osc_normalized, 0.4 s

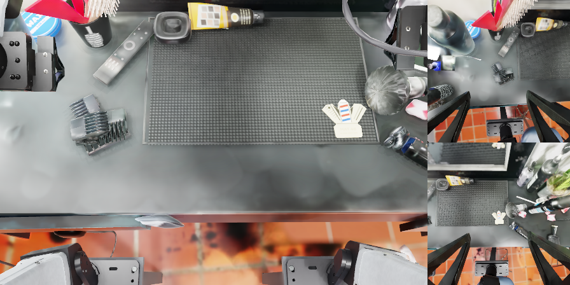R 280 -274 310, 48 1 -88, 2 -100 0, 98. L 279 264 254, 41 -3 -91, -2 -100 2, 94. Camera 7 3 701, 34 -1 -94, -1 -100 1

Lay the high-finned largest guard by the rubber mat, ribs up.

[0.000, 0.000, 0.000, 0.000, 0.000, 0.000, -1.00, -0.008, -0.057, -0.358, 0.015, 0.082, 0.003, -0.84]
